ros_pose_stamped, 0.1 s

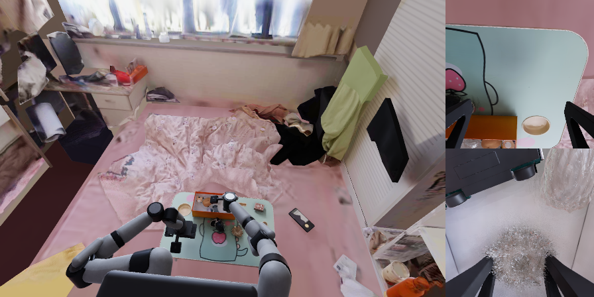R 561 -35 19, 9 0 -100, 100 -1 9, 42. L 315 177 163, 3 1 -100, 0 100 1, 89. Camera -122 -30 1197, 71 4 -71, 7 -100 2
right_pose: {position: {x: 0.5608, y: -0.0355, z: 0.0185}, orientation: {x: 0.712, y: 0.701, z: 0.033, w: 0.032}}
right_gripper: {position: 0.0424}
left_pose: {position: {x: 0.3149, y: 0.1768, z: 0.1628}, orientation: {x: -0.002, y: 1.000, z: 0.004, w: 0.013}}
left_gripper: {position: 0.0890}

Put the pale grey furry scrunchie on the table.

right_pose: {position: {x: 0.5601, y: -0.0350, z: 0.0252}, orientation: {x: 0.712, y: 0.701, z: 0.033, w: 0.032}}
right_gripper: {position: 0.0373}
left_pose: {position: {x: 0.3139, y: 0.1748, z: 0.1628}, orientation: {x: -0.001, y: 1.000, z: 0.004, w: 0.013}}
